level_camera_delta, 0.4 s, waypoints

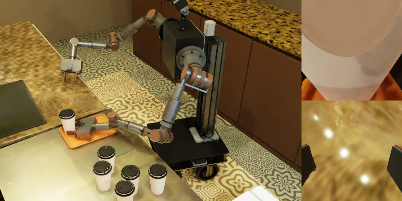R -567 1244 2073, -7 71 -70, -100 -1 9, 72. L -480 1310 1613, -97 20 14, 15 0 99, 72. Base. Camera 1338, 0 56 83, 100 0 0

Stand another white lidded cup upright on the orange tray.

R500500500500500500501 L563448491500500501501 B500500500
